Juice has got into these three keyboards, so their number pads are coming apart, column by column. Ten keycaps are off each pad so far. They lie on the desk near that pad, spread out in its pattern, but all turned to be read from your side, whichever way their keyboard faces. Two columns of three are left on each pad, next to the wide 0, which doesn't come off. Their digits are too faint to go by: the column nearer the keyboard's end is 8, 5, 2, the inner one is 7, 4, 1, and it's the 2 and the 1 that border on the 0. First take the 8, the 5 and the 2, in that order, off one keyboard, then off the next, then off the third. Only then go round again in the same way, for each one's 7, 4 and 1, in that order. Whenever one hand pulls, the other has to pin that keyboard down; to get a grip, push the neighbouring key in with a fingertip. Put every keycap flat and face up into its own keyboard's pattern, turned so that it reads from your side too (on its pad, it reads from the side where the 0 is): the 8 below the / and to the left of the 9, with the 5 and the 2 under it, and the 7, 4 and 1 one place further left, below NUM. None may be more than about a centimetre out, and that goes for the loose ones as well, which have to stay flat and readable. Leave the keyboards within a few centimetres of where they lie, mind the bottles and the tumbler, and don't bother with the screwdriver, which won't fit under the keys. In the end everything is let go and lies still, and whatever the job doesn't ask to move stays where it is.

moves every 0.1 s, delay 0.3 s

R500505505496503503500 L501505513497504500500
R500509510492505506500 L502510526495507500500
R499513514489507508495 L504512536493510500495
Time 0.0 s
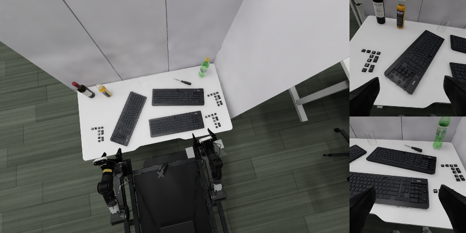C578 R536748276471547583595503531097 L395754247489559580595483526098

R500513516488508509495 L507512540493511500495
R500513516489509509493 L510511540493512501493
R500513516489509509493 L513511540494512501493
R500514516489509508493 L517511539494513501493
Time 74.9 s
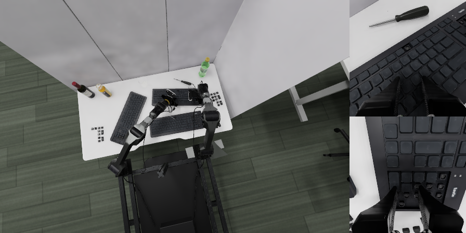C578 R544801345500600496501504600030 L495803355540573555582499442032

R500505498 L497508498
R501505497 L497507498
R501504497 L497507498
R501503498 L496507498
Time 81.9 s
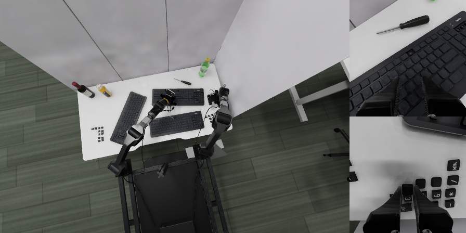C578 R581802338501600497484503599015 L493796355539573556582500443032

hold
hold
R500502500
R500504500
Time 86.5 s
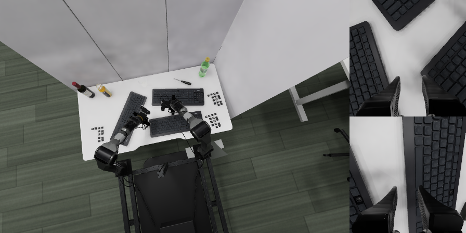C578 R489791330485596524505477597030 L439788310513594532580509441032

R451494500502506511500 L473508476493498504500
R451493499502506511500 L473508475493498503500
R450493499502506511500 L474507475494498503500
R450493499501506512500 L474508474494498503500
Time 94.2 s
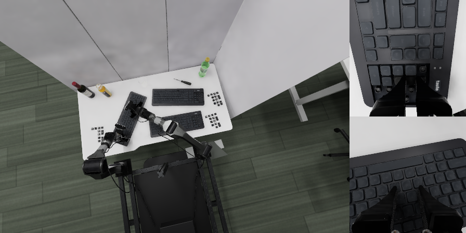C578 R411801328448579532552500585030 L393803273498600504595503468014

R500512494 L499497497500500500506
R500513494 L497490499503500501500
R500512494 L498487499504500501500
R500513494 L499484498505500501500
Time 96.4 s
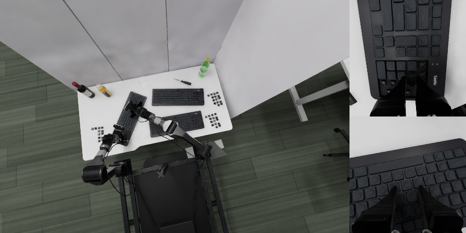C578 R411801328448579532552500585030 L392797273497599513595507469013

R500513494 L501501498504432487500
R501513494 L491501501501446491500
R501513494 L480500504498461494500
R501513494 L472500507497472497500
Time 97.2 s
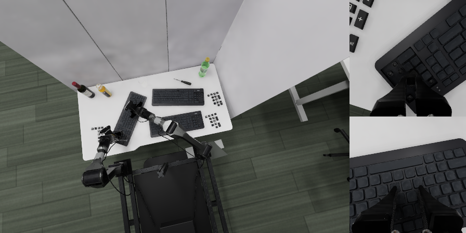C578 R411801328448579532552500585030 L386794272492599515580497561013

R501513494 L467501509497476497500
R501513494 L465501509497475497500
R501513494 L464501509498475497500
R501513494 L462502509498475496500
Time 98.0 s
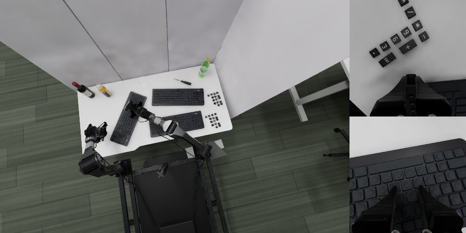C578 R411801328448579532552500585030 L362794277493600504532499595013

R501513494 L466506509499480497500
R501513494 L476506506499485497500
R501513494 L481508505499488497500
R501513494 L484509505498490497500
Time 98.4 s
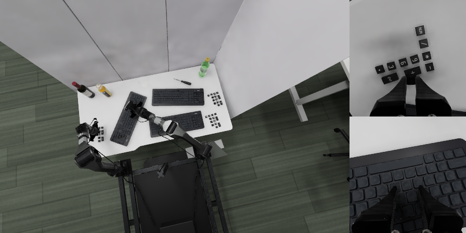C578 R411801328448579532552500585030 L351795280494600501510500599013

R501513494 L486510505498491497500
R501513494 L488509504499492497500
R501512494 L490508503499493498500
R501513494 L493506503500495498500
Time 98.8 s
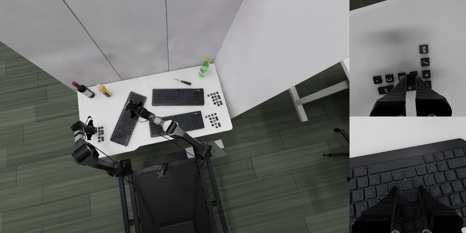C578 R411801328448579532552500585030 L343797282496600498496502600013

R501513494 L496507503500496499500
R501513494 L498508502
R501513494 L500510502
R501513494 L499510503
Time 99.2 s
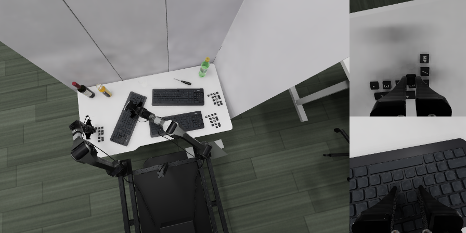C578 R411801328448579532552500585030 L341799282497600497491503600013

R501513494 L499508503
R501513494 L499506502
R501513494 L499504502
R501513494 L500504502
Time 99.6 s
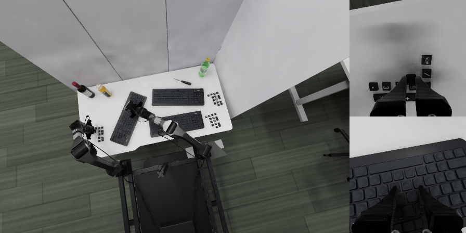C578 R411801328448579532552500585030 L341801282499600495489504599013

R501513494 L500504502
R501513494 L500504502
R501513494 L500504502
R501513494 L500503501
R501513494
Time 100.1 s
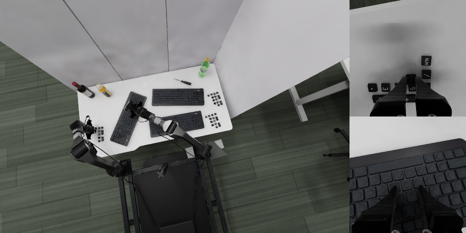C578 R411801328448579532552500585030 L341801282498600496489504599013

R501513494
R501513494
R501513494
R501513494
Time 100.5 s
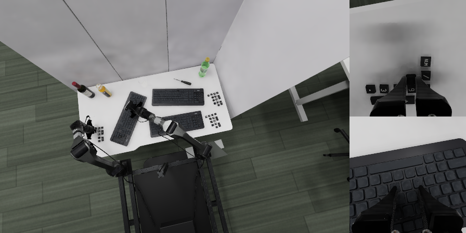C578 R410801328448579532552500585030 L341803283498600496489503599013

R501513494 L501503500
R501513494 L501506500500499500500
R501513494 L501507500
R501512494 L500507500
R501513494 L500505501
R501513494 L500504501
R501513494 L500502501
R501513494 L501502501
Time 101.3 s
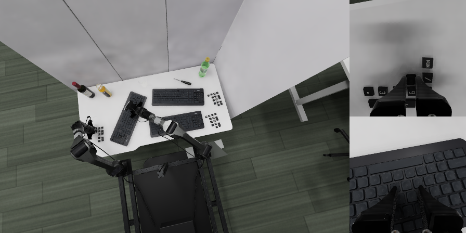C578 R410801328448579532552500585030 L341805282499600496488504599013

R501513494 L501502501500499500514
R501513494 L501502501
R501513494 L500502500500500500496
R501513494 L500500501500500500493
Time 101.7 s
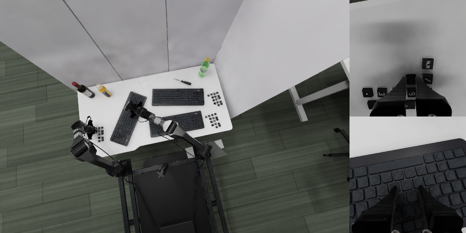C578 R410801328448579532552500585030 L341805282499600496488504599016

R501513494 L501500501
R501513494
R501513494
R501513494
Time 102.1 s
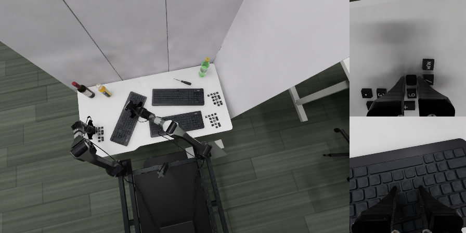C578 R410801328448579532552500585030 L341806282499600496487504599018

R501513494 L500493500501500501500
R501513494 L500486500503500502500
R501513494 L500477499504500504500
R501513494 L500470500506500505500
R501513494 L499477501503524504514
R501513494 L499487501500548503514
R501513494 L499494500497565503506
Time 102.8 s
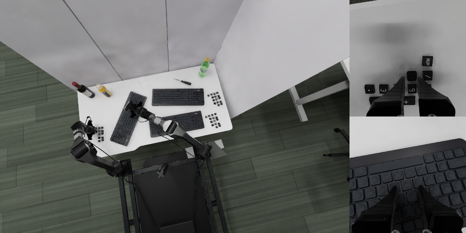C578 R410801328448579532552500585030 L341802282497600499487501599018

R501513494 L500496500497571503500
R501513494 L499496501497572503500
R501513494 L498496501497573503500
R501513494 L509491498499553503500
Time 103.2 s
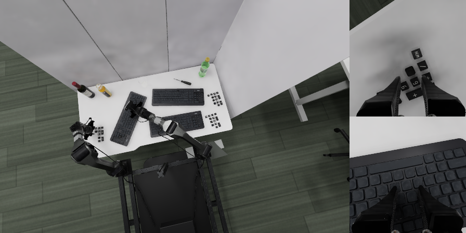C578 R410801328448579532552500585030 L341798282495600501536500593031

R501513494 L521486495501534503500
R501512494 L531487494501520502500
R501513494 L536490495501516502500
R501513494 L538493495501516501500
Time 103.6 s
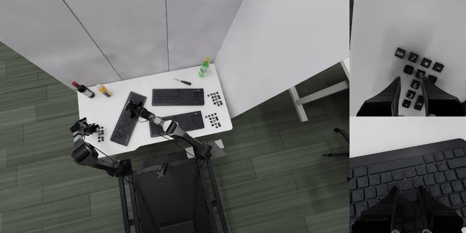C578 R410801328448579532552500585030 L342797282496600503589503545031

R501513494 L537495494501517501500
R501513494 L536496494500518501500
R501513494 L537497494500518502500
R501513494 L537497494501519502500
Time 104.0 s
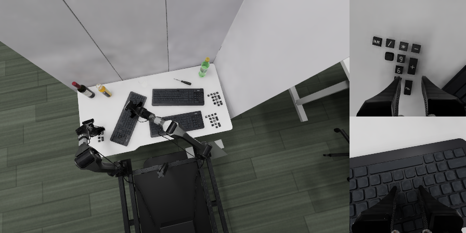C578 R410801328448579532552500585030 L353795279496600503595503532031

R501513494 L536498494501519502500
R501513494 L535498494501521502500
R501513494 L536499493501521502500
R501513494 L536500493500522502500
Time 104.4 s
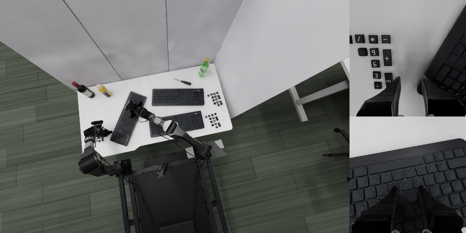C578 R410801328448579532552500585030 L366795277497600504599502514031

R501513494 L533501494500521502500
R501513494 L523500496500517501500
R501513494 L518502497500515501500
R501513494 L515503498499513501500
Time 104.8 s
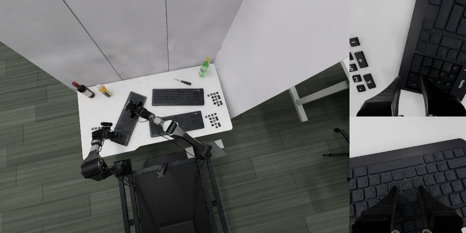C578 R410801328448579532552500585030 L378795275498600504600503492031

R501513494 L514504498499512501500
R501513494 L512504499499511501500
R501513494 L509504499499509501500
R501513494 L506503499499507501500
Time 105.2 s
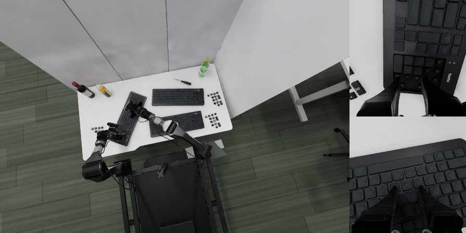C578 R410801328448579532552500585030 L385796273498600503598502478031

R501513494 L503505499499505501500
R501513494 L501507499500504501500
R501513494 L500509500500503500500
R501513494 L500509500500503500500
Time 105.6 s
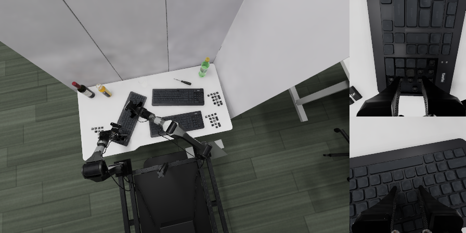C578 R410801328448579532552500585030 L388797273498600502596502472031

R501513494 L500506500500503501500
R501513494 L499503500
R501513494
R501513494
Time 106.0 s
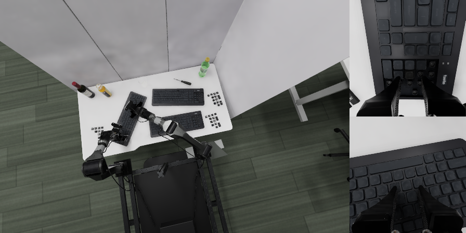C578 R410801328448579532552500585030 L388800273498600502595502470031

R501513494
R501513494
R501513494
R500512494
R501513494
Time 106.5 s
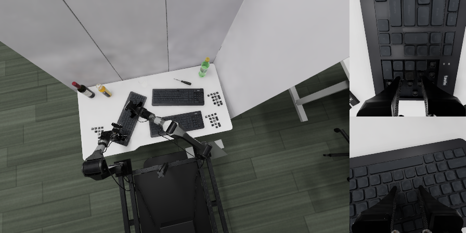C578 R410801328448579532552500585030 L388800273498600503595503469031

R501513494
R501513494
R501513494
R501513494
R501513494 L500502500
R501513494 L500504500500501500500
R501513494 L500505501
R501513494 L500506501
R501513494 L500506501
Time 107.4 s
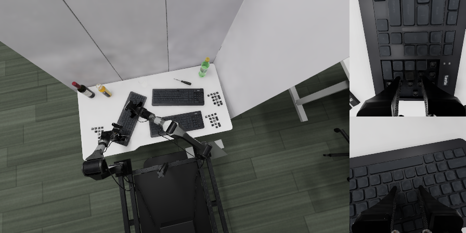C578 R410801328448579532552500585030 L388800273498600502595503469031

R501513494 L500506500
R501513494 L500505499
R501513494 L501505498
R501513494 L501505497
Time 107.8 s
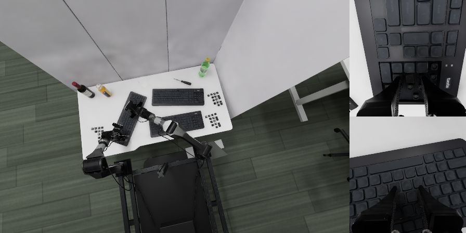C578 R410801328448579532552500585030 L388803273498600502595503468031

R501513494 L501505497
R501513494 L501505497
R501513494 L501504497
R501513494 L501504497
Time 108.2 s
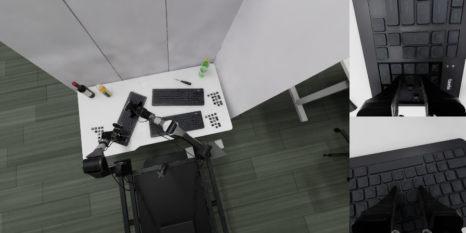C578 R410801328448579532552500585030 L388803273497600503594503467031

R501513494 L501504497
R501513494 L501504497499500499495
R501513494 L501504497499500499495
R501513494 L501504497499500499493
R501513494 L502504497499500499493
R501513494 L502504497499500499493
R500512494 L503505496498499499493
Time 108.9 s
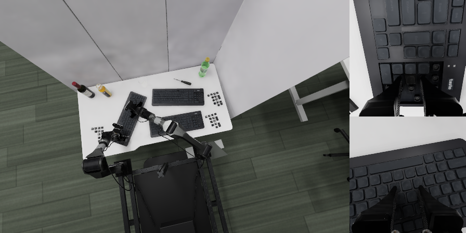C578 R410801328448579532552500585030 L388803274497600503594504467027

R501513494 L504505496498499499493
R501513494 L504505496498499498493
R501513494 L504505496498499498493
R501513494 L503505496498499499494
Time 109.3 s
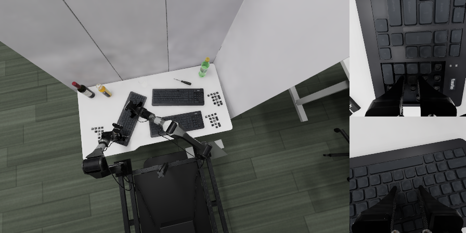C578 R410801328448579532552500585030 L387803274496600504594505466019

R501513494 L502505497499498499494
R501513494 L502505497499498499495
R501513494 L502505497498499499495
R501512494 L500497499501499499506
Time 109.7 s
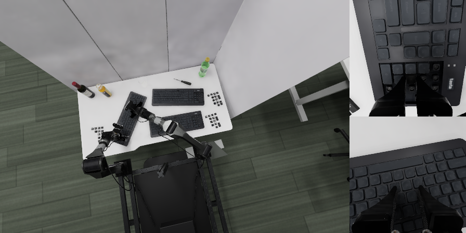C578 R410801328448579532552500585030 L388803274497600504594504465014

R501513494 L499490502503499500500
R501513494 L499487501504498500500
R501513494 L499484501506498500500
R501513494 L499487502505498500500
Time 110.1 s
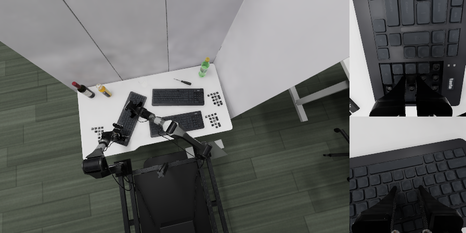C578 R410801328448579532552500585030 L388803274497600504594504465014

R501513494 L500492500502498500500
R501513494 L500497498
R501513494 L500497498
R501513494 L499497498
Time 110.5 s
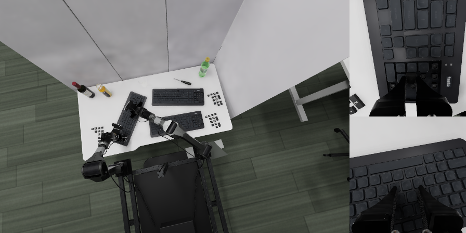C578 R410801328448579532552500585030 L388799275496599510593507465014

R501513494 L499497498
R501513494 L500498498
R501513494
R501513494
R501513494
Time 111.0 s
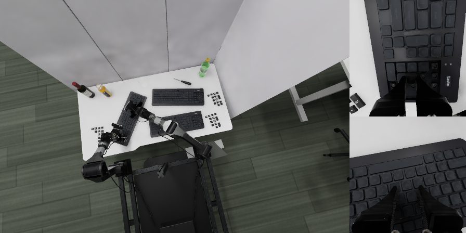C578 R410801328448579532552500585030 L388799275496599510594507465014

R501513494
R500512494
R501513494
R501513494 L500492500504500500500
R501513494 L500483500509500501500
R501513494 L500486500508477498500
R501513494 L499494500506454494500
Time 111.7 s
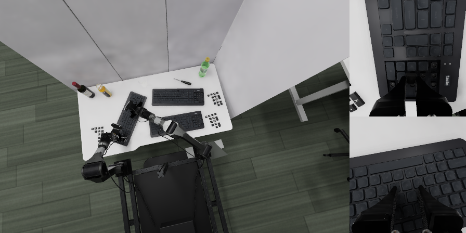C578 R410801328448579532552500585030 L388798274496599511594507467014

R501513494 L499499500504437490500
R501513494 L499500499504432489500
R501513494 L499500499504432489500
R501513494 L499500500504432490500
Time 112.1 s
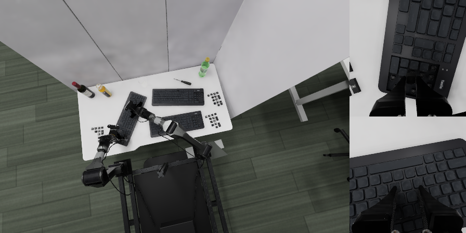C578 R410801328448579532552500585030 L388795273495599517600503509014

R501513494 L487500501501448493500
R501513494 L475500503499463496500
R501513494 L466500505497475498500
R501513494 L463500505496479499500
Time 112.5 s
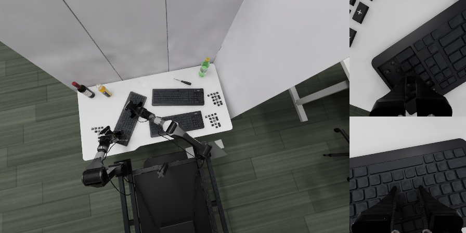C578 R410801328448579532552500585030 L388795272494598516571493570014

R501513494 L463500505496480498500
R501513494 L463500505497480498500
R501513494 L463500505497481498500
R501512494 L463500505497482498500
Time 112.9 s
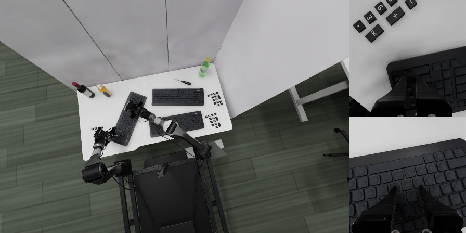C578 R410801328448579532552500585030 L378795272492599511545494589014

R501513494 L462501504497483498500
R501513494 L462502504498483498500
R501513494 L462503504498484498500
R501513494 L462503504498485498500
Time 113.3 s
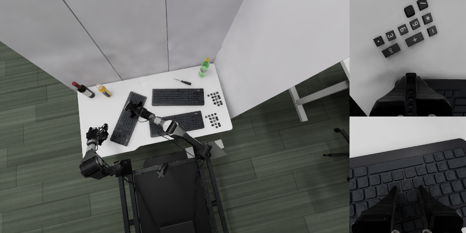C578 R410801328448579532552500585030 L365794274492600505521496598014

R501513494 L463505504497486498500
R501513494 L466506504497487498500
R501513494 L476506503498491498500
R501513494 L480507502498493498500
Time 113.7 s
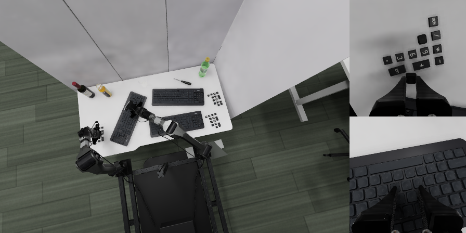C578 R410801328448579532552500585030 L353795275494600502503498600014

R501513494 L483509502498494498500
R501513494 L484509502498495498500
R501513494 L486508502498495498500
R501513494 L489507502498496498500
